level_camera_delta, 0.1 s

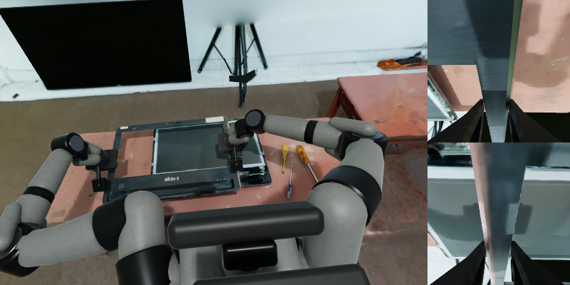R 41 762 588, -4 94 34, -99 0 -12, 25. L -407 760 517, -3 94 35, -100 0 -10, 25. Camera 893, -2 78 63, 100 3 0

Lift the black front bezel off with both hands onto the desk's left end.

R489495497501500500475 L489497496502499501475
